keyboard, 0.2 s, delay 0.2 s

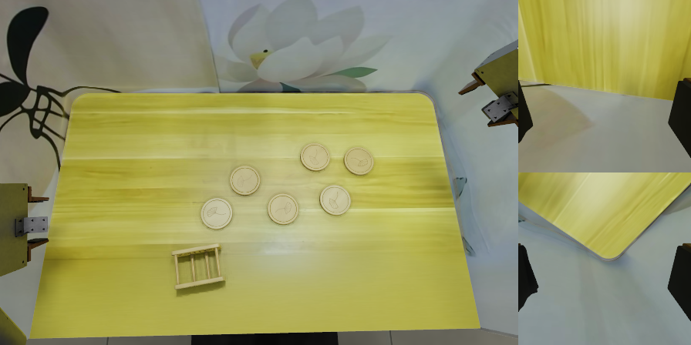R 427 506 305, -3 96 27, -68 -22 70, 72. L -407 626 106, -1 96 29, 2 29 -96, 72. Camera 771, 3 95 31, 100 -3 0

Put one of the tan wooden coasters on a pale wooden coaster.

R> a27 f36 w11 i5 q14 l2
